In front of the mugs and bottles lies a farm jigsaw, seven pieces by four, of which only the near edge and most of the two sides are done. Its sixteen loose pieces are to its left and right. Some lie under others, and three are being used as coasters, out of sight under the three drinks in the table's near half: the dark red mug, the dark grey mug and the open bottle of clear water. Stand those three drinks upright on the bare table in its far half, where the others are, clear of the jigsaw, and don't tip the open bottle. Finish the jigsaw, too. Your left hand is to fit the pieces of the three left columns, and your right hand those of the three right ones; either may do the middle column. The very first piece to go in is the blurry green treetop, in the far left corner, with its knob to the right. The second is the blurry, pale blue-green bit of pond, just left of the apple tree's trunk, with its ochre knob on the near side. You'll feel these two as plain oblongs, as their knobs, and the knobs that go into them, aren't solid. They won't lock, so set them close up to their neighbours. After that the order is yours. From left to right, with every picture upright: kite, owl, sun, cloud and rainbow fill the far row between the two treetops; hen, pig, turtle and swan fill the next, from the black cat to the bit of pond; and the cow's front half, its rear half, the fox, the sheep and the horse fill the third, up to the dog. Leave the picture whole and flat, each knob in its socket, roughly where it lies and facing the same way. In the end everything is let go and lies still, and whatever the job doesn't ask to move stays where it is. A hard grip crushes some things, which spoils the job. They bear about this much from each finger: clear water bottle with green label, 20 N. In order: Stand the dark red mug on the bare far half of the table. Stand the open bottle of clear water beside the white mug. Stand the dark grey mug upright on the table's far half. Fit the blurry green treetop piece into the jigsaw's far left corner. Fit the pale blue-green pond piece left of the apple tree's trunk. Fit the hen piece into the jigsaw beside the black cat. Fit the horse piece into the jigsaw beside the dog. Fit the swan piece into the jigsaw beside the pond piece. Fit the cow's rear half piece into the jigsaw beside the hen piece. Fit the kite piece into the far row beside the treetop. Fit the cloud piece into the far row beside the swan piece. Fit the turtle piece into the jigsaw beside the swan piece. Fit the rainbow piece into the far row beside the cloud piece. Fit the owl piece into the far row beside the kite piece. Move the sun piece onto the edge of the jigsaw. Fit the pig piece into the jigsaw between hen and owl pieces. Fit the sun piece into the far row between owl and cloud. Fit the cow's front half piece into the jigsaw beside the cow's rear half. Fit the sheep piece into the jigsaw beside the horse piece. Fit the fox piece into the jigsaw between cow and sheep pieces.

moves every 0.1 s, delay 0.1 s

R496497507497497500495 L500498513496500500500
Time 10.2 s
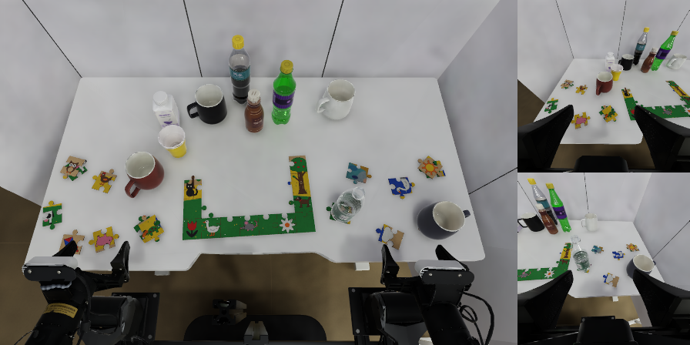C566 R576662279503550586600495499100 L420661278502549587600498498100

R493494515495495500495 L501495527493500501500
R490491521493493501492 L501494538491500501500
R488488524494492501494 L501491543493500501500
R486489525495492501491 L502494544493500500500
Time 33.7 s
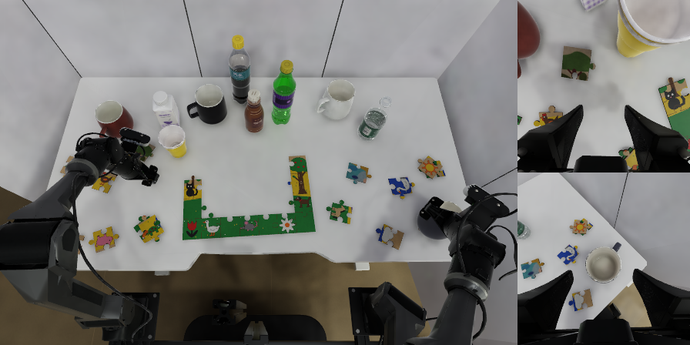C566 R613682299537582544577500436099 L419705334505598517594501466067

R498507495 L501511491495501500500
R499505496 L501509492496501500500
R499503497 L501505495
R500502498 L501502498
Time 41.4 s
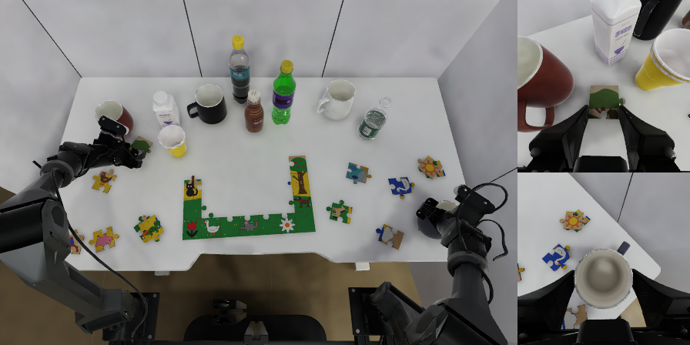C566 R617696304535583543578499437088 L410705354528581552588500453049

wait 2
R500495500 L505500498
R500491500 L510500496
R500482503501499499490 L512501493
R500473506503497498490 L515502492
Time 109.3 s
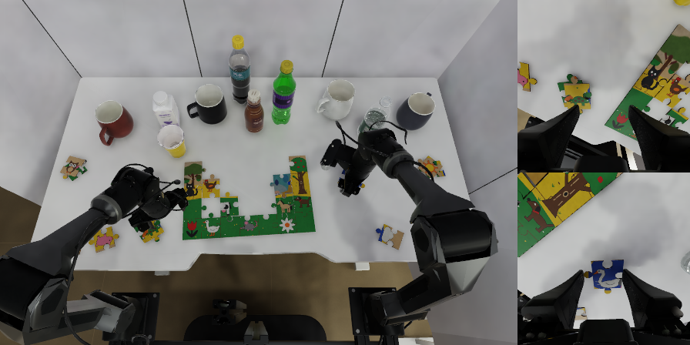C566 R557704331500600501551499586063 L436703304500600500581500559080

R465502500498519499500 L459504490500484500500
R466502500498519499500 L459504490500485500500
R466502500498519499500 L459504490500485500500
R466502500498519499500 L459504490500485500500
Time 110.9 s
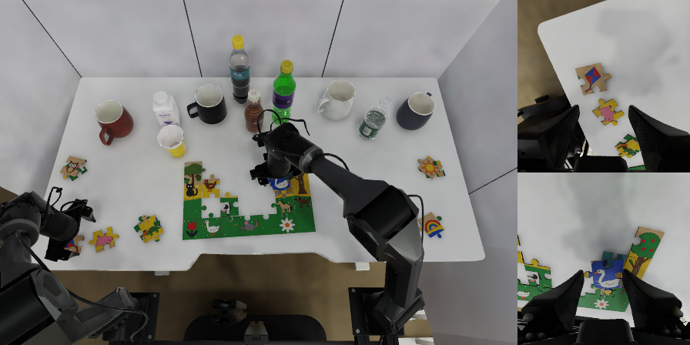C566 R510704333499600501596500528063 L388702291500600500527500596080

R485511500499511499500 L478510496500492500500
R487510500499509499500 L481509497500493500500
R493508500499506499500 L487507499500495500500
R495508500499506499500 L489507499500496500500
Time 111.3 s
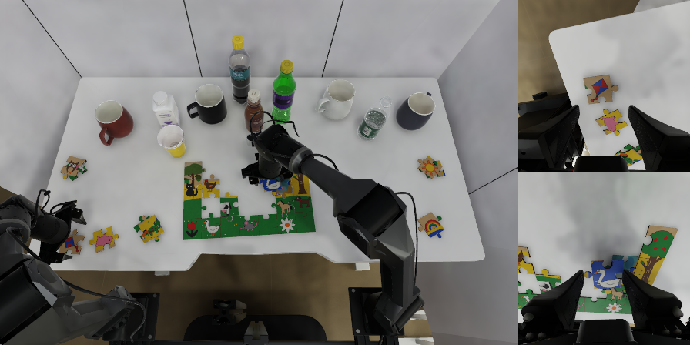C566 R505706333499600501598501517063 L382704290500600500518500598080

R495509499499506499500 L490509499500495500500
R494510499499507499500 L490510499500494500500
R494511499499507499500 L490510499500494500500
R494510500499507499500 L490510499500494500500
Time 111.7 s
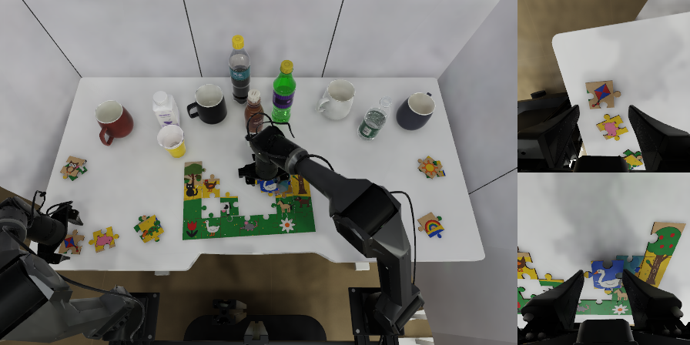C566 R504707333500600500599500511063 L380705289500600500515500599080

R493510501499506499500 L490509499500494500500
R495508501500504499500 L492508499500495500500
R498506500 L494506500500497500500
R500505500 L496505500
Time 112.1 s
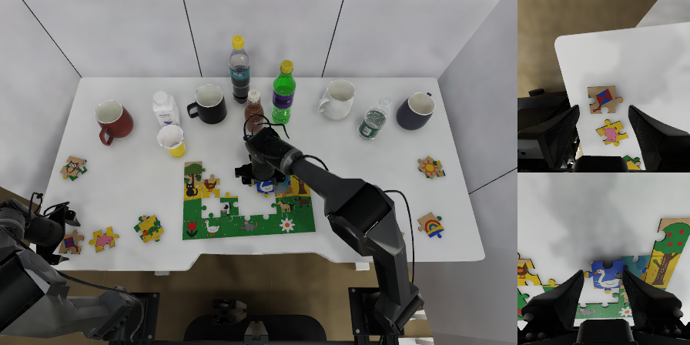C566 R502709333500600500600500507063 L378707289500600500511500599080

R501504501 L497505500
R501504501 L497505500
R500504500 L497505500
R501504501 L498504500
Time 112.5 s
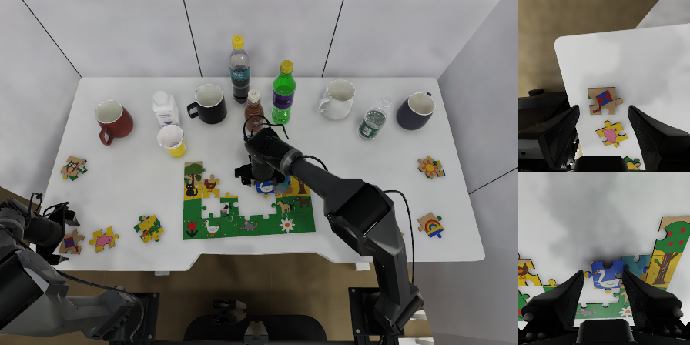C566 R502709333500600500600500506063 L378707289500600500510500599080

R500503501 L499502500
R500501501
hold
hold
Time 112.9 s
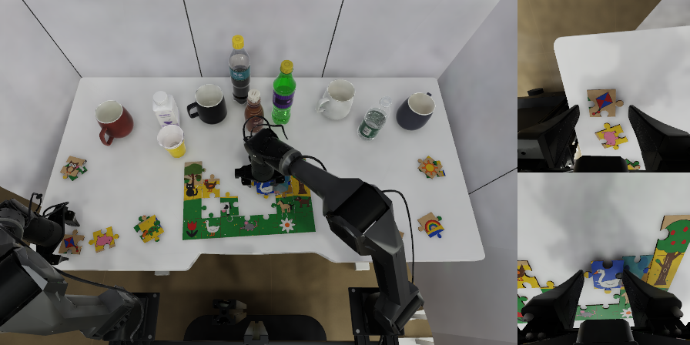C566 R502710333500600500600500506063 L377708289500600500509500600080

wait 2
R501501500 L500503500499499500500
R501502500 L499506501499498500500
R500502500 L499508502500497500500
R501503500 L498509502
R501504500 L499509501500498500500
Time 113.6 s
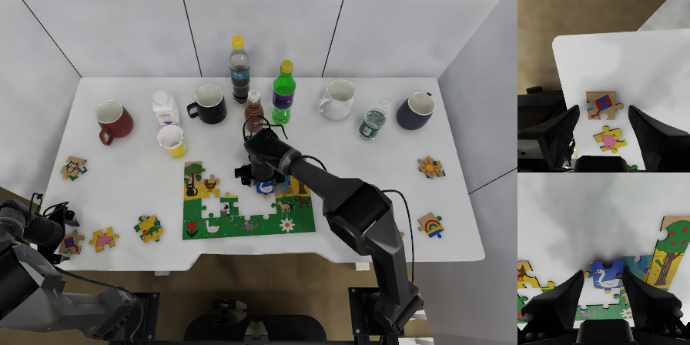C566 R502710333501600500600499506063 L376710290499600500506500600080

R500503500 L501507500
R500503500 L503505499
R500502500 L503503498
L503502498
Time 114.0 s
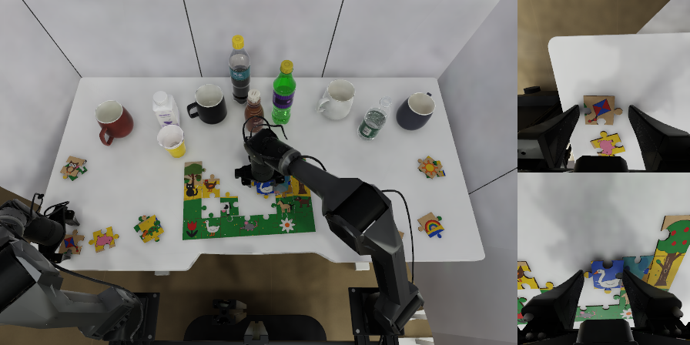C566 R502711333501600499600499506063 L376711290499600501505499600080

L503502498
L503502498
L503501498
L502501499
hold
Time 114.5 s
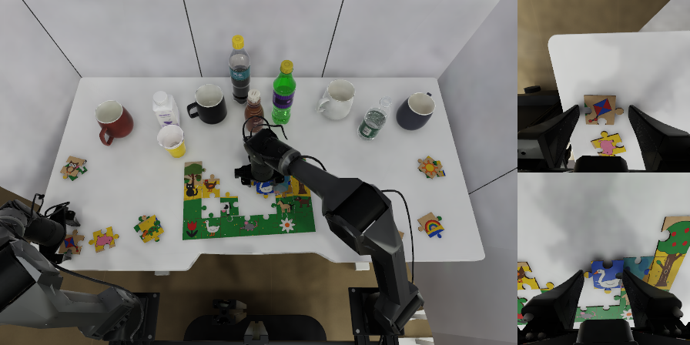C566 R502711333501600500600499506063 L376711290499600500505500600080

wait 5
R500500500500500500514 L501501499500500500476
R500500500500500500511 L501500499500500500476
R501500500500500500506 L502500498499500499488
L502500498499501499495
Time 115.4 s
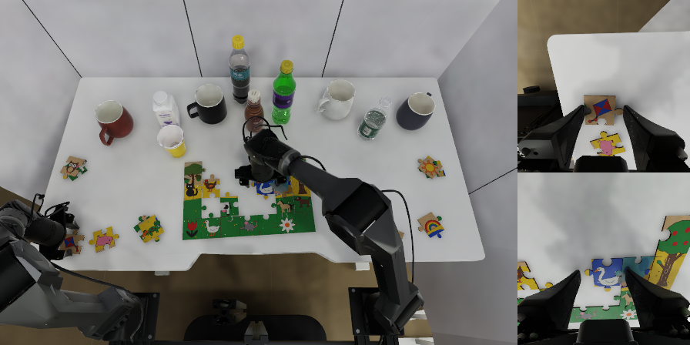C566 R502711333501600499600499506074 L376711290499600501504499600063

L501500498499501500495
L501500499499501500494
R500498501 L501500499499500500504
R500497501
R500486501 L501488499
R500475500 L501475499
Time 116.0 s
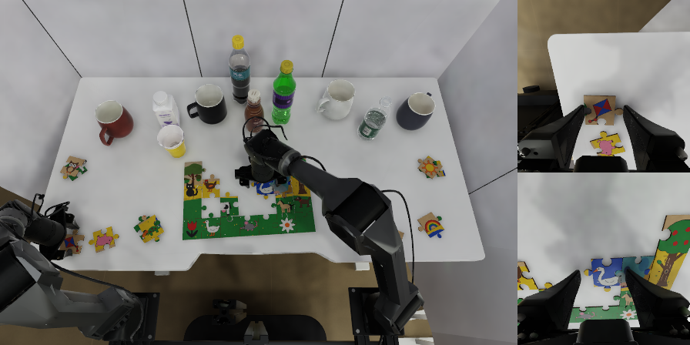C566 R502711333501600500600499506074 L376711290500600500504500600063

R500476501 L500477500
R500482500 L497482502
R500489499 L496490503
R501492499 L496492503
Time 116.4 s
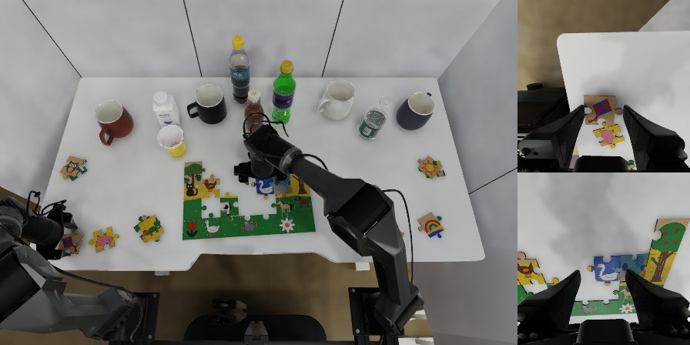C566 R501707333500600500600500506074 L377707289502600499504501600063

R501493499 L496493503
R500493499 L496493503
R500493500 L496494502
R500495500 L498496501
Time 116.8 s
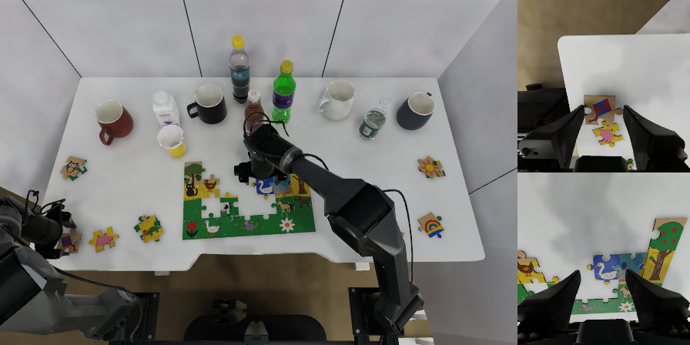C566 R502706333501600500600499506074 L377706290500600500504500600063

R500498500 L499498500
hold
hold
hold
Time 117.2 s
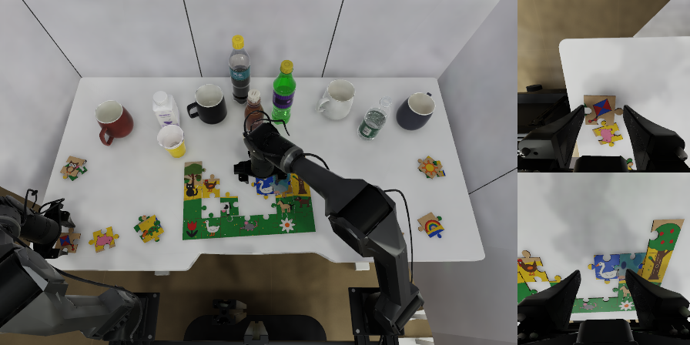C566 R501705333500600500600500506074 L376705290500600500504500600063

hold
R512501494499508500500 L512500507500506500500
R523501488499516500500 L525500515500512500500
R532501485500522500500 L535500519500515500500
R533502488502525501500 L539501518500516499500
R533502491503526502500 L540502516499515499500
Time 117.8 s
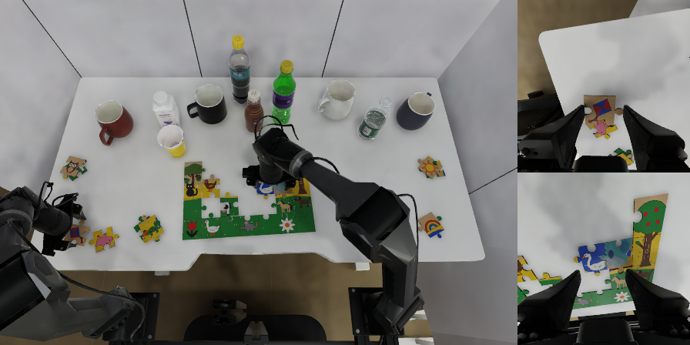C566 R511704327503600498599497487074 L385704297499600501520499598063

R533503491503526502500 L540502516499516499500
R533503491503525501495 L540501516499515500500
R533503490503525501495 L539500516499516500500
R533503490503525501500 L538500516499515500500
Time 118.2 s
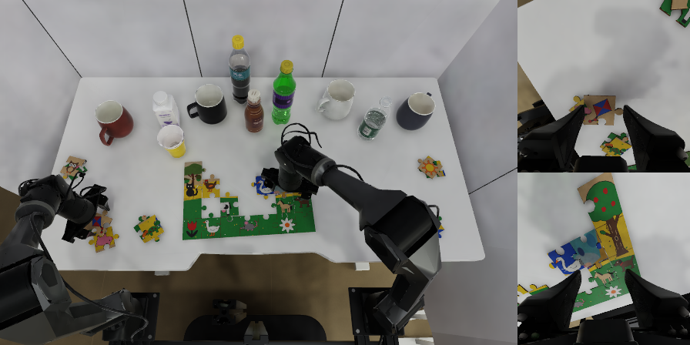C566 R522704322502600498592497461070 L398704303499600501538499592063

R534503490503525501500 L537499518499516500500
R534503490503525500500 L537499520499516500500
R534503490503525500500 L537501519499516500500
R534503489503525500500 L538502519498515500500
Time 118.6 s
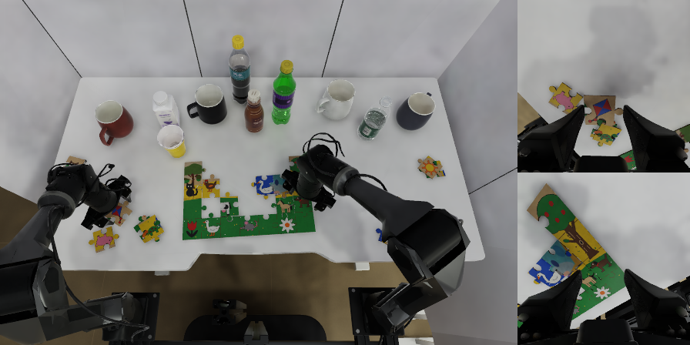C566 R533704317503600499578497437070 L410702310499600503555498583063

R535503489503525500500 L537502518498515500500
R535503489503525500500 L537502519498516500500
R535503489503525500500 L537502519498516500500
R534504488503525500500 L537502519498516500500
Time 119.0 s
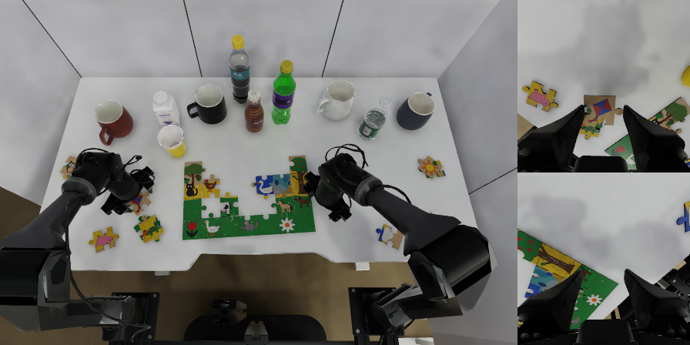C566 R545703312504600499557497418070 L423702318500600503570498572063

R534504488502524500500 L537503518498517500500
R534504488502524500500 L537503518498517501500
R535503488502524500500 L537503518498517501500
R535503487502525500500 L537503519498517501500
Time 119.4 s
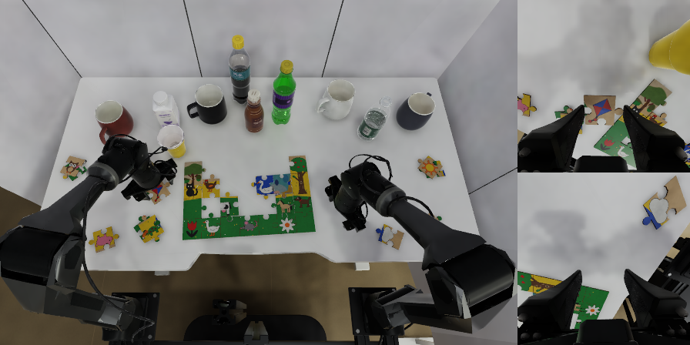C566 R557703308505600499533497406070 L435701325500600503581498558063

R535504487502525499500 L537503519498517501500
R535505487502525499500 L537504518498518501500
R535505487502524499500 L537504518498518501500
R535505487502524499500 L536507518498518501500
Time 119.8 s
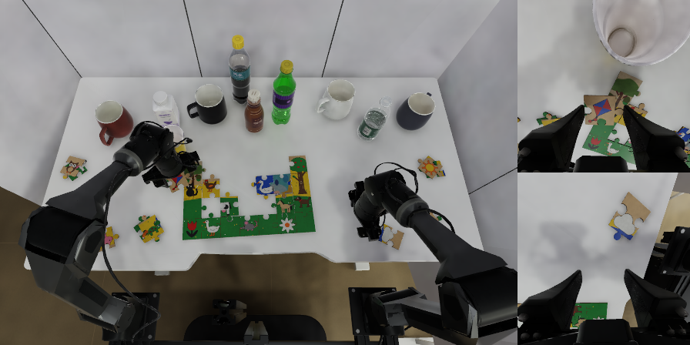C566 R568704303506600498505498400070 L448701332500600503591498542063

R533506487501523499500 L534509518498517501500
R523505492501516500500 L523509511498512501500
R519507493501514500500 L520511509498511501500
R517507494502513500500 L518512509499510501500
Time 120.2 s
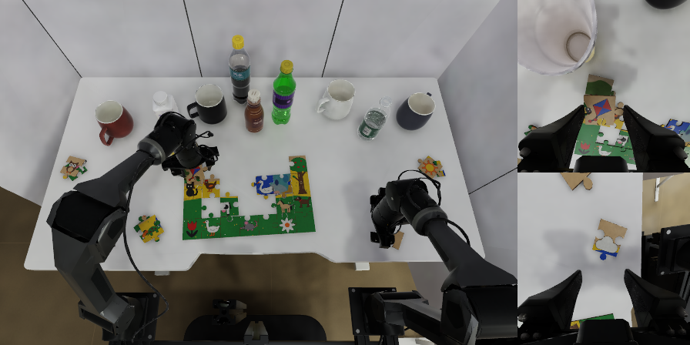C566 R577704299506600496485497401070 L457702338501600503596499528063

R517508494502513500500 L518512509499510501500
R514508495502511499500 L515511507499509500500
R511508497501510499500 L512511505498508500500
R509507498501510499500 L509512504498507501500
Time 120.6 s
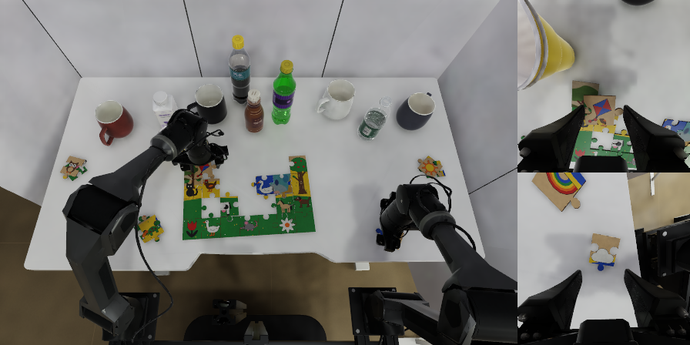C566 R581706297506600496473498404070 L462704340501600503598499519063

R508507498501509500500 L508512503498506501500
R508508498501508500500 L507512502498506500500
R507509497501508500500 L507511502499506500500
R506509497501508500500 L507511502499506500500
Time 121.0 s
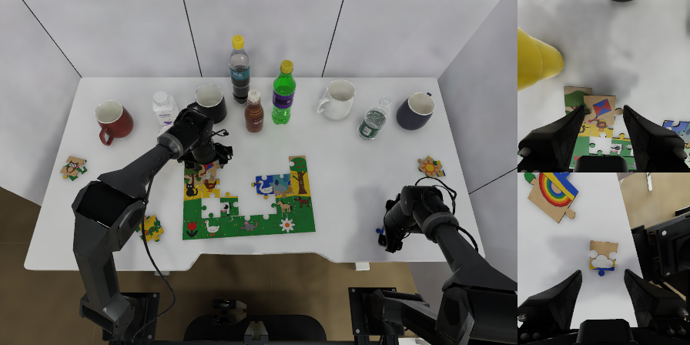C566 R584706296506600496464499407070 L464706342501600502599499513063

R505508498500507500500 L507510502499505500500
R503507499500504500500 L504508501499503500500
R502506500 L502506500
R502506500 L502506500
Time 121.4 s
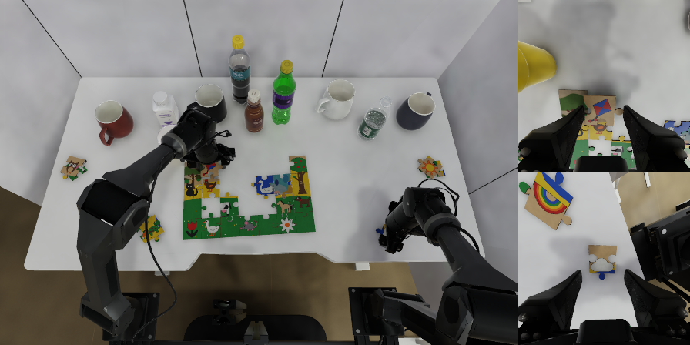C566 R584707296506600496459499409070 L466707342501600502600499509063

R502506500 L502506500
R501506500 L502506500
R501505499 L501505500
R500503499 L501503500
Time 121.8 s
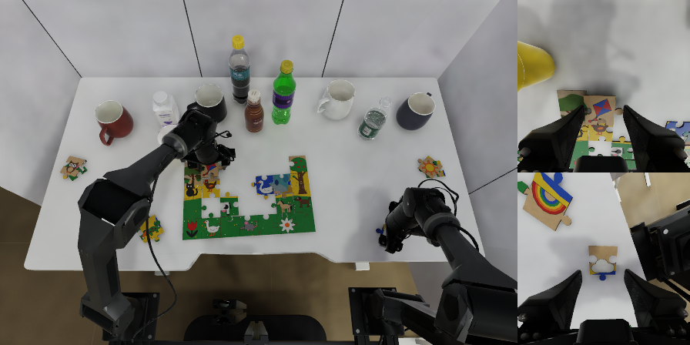C566 R585708296506600496459499409070 L466708342500600501600500509063

hold
hold
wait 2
R500503500500501500500 L501501501
R500506501 L501502501
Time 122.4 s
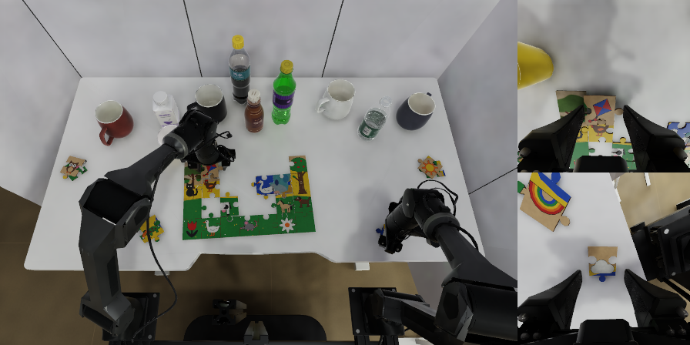C566 R585709296506600496458499409070 L466709342500600501600500508063

R499508501500502501500 L501502502500501500500
R499509501 L501502502
R499509501501502501500 L501503501
R499508501 L501503500
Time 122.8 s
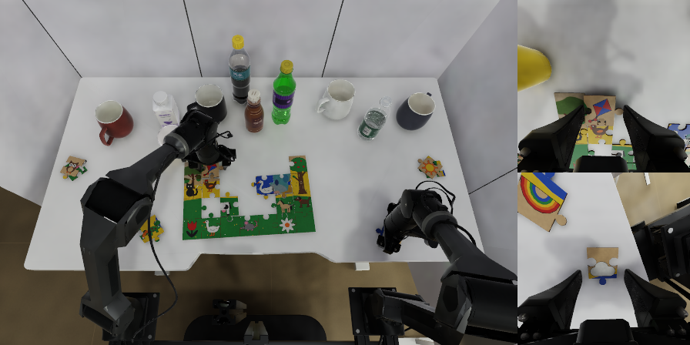C566 R585711296506600496457499410070 L466709343500600501600500508063

R499504501 L501502500
R499502501
hold
hold
R499501501500501501474 L500500500500501500514
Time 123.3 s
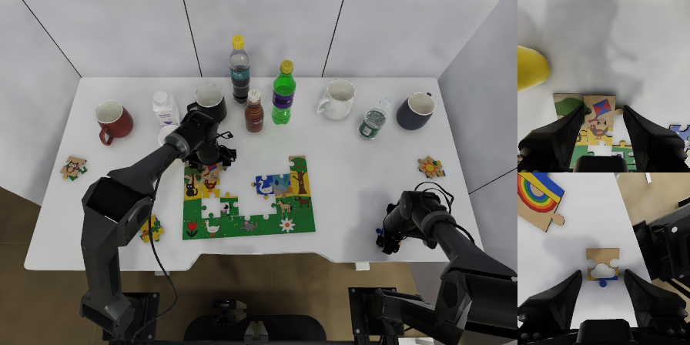C566 R585712296505600497457499410069 L466710343500600501600500507063

R499501501500501501474 L500500500500501500511
R499500499500501501487 L500500500500500500505
R498499499500501502495
R498498499500501501495
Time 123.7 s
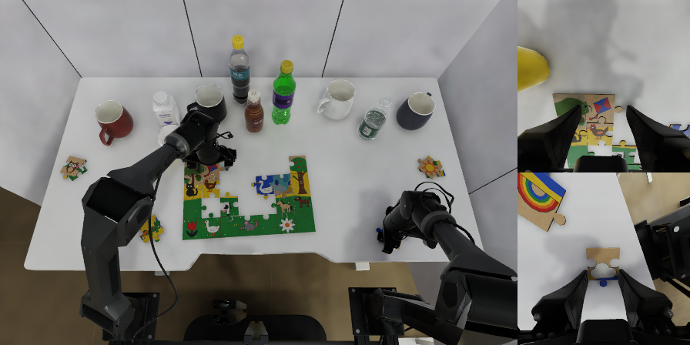C566 R585712296505600497456500410049 L466710343500600501600500507073

R498498499500501501495
R498499499500501501505 L500499500
R498499499 L500498500
R498486499 L500487500
R498473499 L500476500
R498476500 L499478499
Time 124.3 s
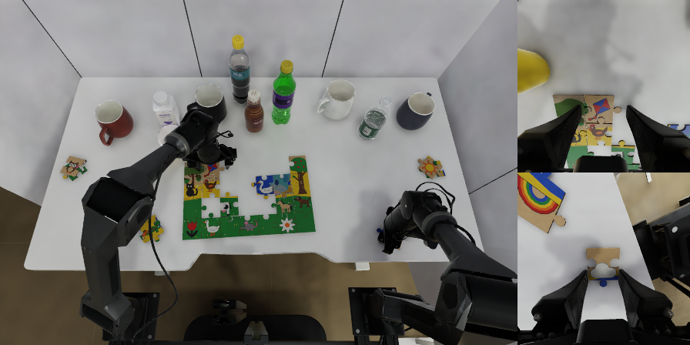C566 R585711296505600497456500410049 L467709344500600502600500507073

R498484501 L498484497
R498493500 L498491497
R498495501 L498493497
R499495502 L498493497
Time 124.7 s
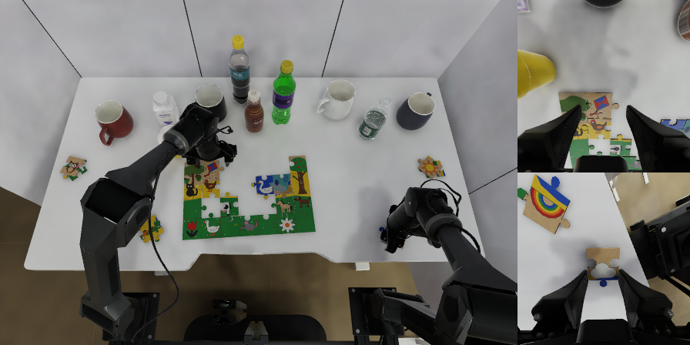C566 R585707296505600496455499411049 L467705344500600501600500507073

R499495502 L498494497
R499496502 L499495498
R499498501 L499497499
hold
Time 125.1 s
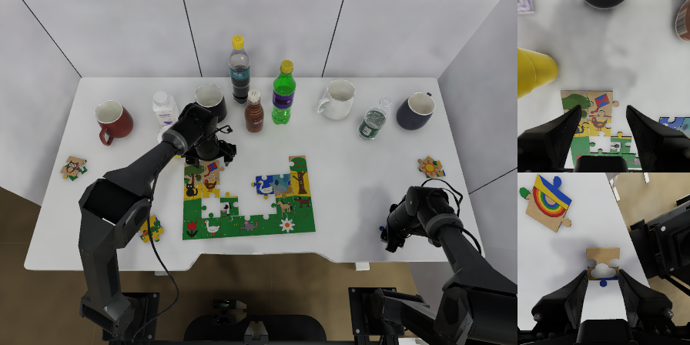C566 R585706296505600497455499410049 L466704343500600501600500507073

hold
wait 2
R489498506500491500500 L494500494500498500500
R478496513500483500500 L489500488500497500500
R470496518500478500500 L484502483500495500500
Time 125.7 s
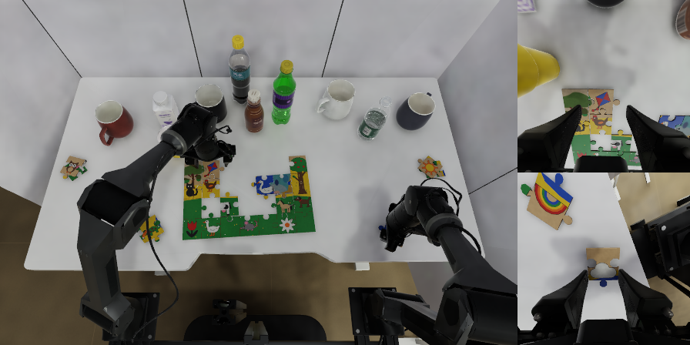C566 R582705298505600498462500407049 L465703341500600500600500507073

R467498518499476499500 L482503483501494500500
R467500517498476499500 L481504484501493499500
R467501517498476499500 L481504485501493499500
R468501518499475498500 L481504485501493500500
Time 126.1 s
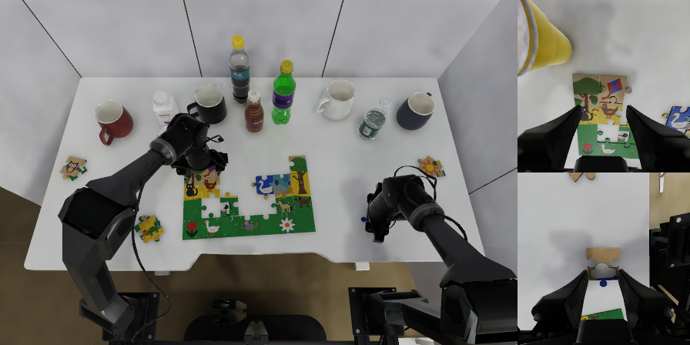C566 R570703304504600500488501401049 L460703334500600500599500512073

R468501518499475498500 L482504485501493500500
R469501518499475498500 L482503485501493500500
R469501518499474498500 L482503484501493500500
R470502518499474498500 L481503484501493500495
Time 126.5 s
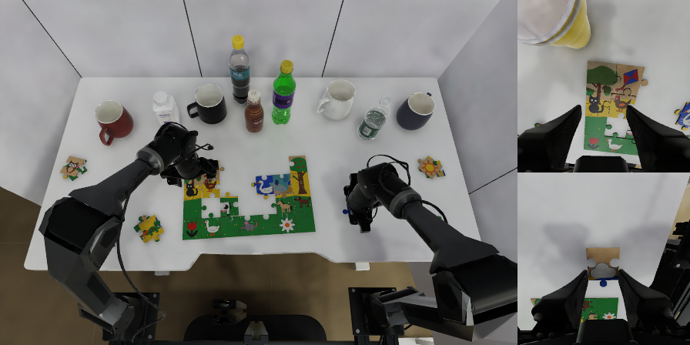C566 R559703311504600502515501401049 L454703328500600500598500519073

R469502518499474497500 L481504484500493500500
R470502518500474497500 L481504485500493500500
R469501519500474497500 L481504484501493500500
R470502519500474498500 L481504484501493499500
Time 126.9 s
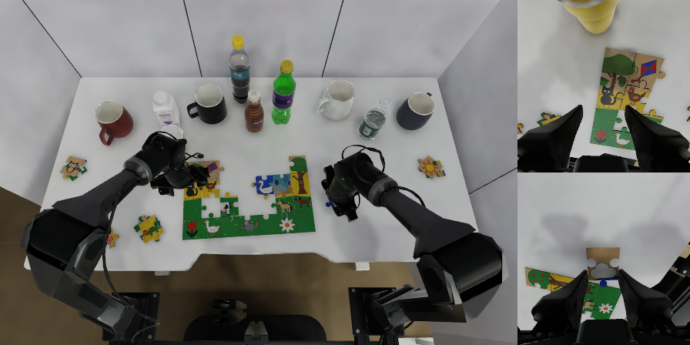C566 R547702317504600503542501409049 L449703322499600500597501525068

R469502519500474498500 L481504483501493499500
R469502518500474498500 L481504484500493500500
R468502518500474497500 L482504483500493500500
R469502519500474497500 L482504483500493500500
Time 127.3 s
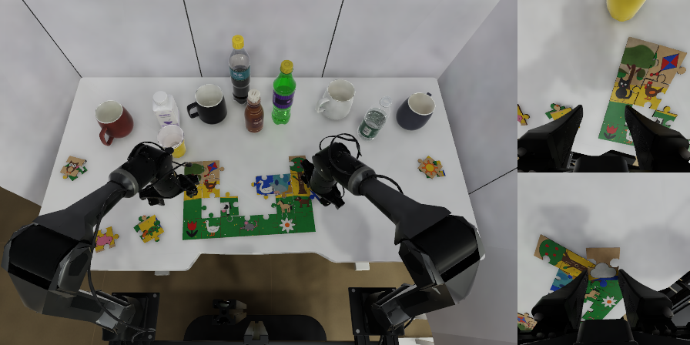C566 R538702323503600505563502422049 L444703317499600500595501531068

R469502519500474497500 L482504483500493499500
R469502519500474498500 L482505483501493499500
R469502519500474498500 L482505483501493499500
R468503519500474498500 L483505482500493500500
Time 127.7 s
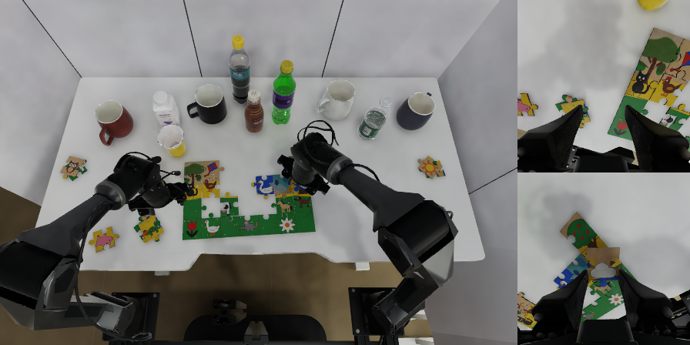C566 R525701330502600506584501446049 L437703310500600500593500537068

R468503518500474498500 L483505483500493500500
R467506518500474498500 L483506483500492499500
R469509517500476498500 L484507484500493499500
R478508511500483499500 L489506489500495499500
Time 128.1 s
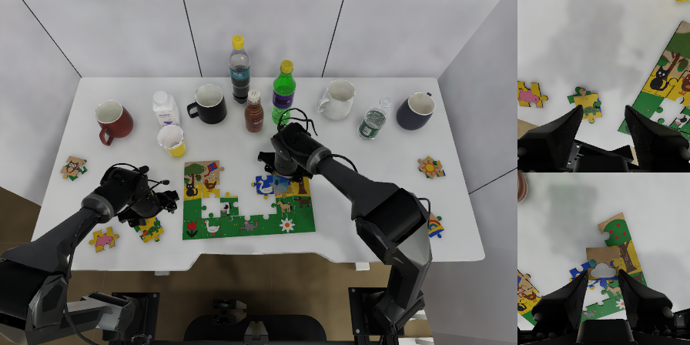C566 R515702336501600508595501468049 L432704305499600500590500543068

R482510509500485499500 L492506491500496500500
R483511508500486499500 L493506493500496500500
R482511508500486499500 L493506493500496500500
R484511506500488499500 L493506494500496500500
